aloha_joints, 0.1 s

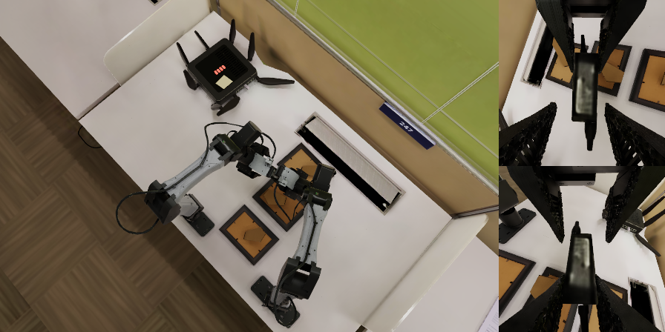R joints 27 107 88 -48 -51 -75, 315 76 175, -12 80 -58, 94 28 19, 40. L joints -3 77 71 -60 26 69, 299 143 191, 33 -46 -83, -93 -28 -22, 71. Camera 38 -50 1384, 18 18 -97, 71 -70 0
[-0.044, 1.352, 1.238, -1.045, 0.456, 1.197, 0.75, 0.464, 1.864, 1.537, -0.839, -0.883, -1.304, 0.42]

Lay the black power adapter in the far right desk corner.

[-0.027, 1.338, 1.246, -1.083, 0.457, 1.192, 0.76, 0.463, 1.860, 1.555, -0.846, -0.917, -1.311, 0.00]
